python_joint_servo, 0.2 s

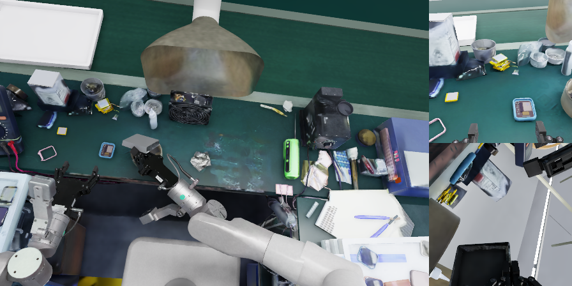R joints 27 17 -80 -79 -97 28 -13, 396 154 115, 59 80 11, -60 34 72, 2. L joints 48 22 -9 -122 -22 5 1, 348 297 69, 94 -7 -34, -7 -100 0, 70. Camera 148 15 847, 37 -8 -93, 6 -99 11
right.servo_j([0.469, 0.299, -1.391, -1.383, -1.695, 0.491, -0.222])
right.gripper.move(0.002)
left.servo_j([0.842, 0.379, -0.161, -2.124, -0.392, 0.080, 0.013])
left.gripper.move(0.070)

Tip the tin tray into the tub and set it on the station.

right.servo_j([0.467, 0.300, -1.391, -1.383, -1.695, 0.492, -0.223])
right.gripper.move(0.000)
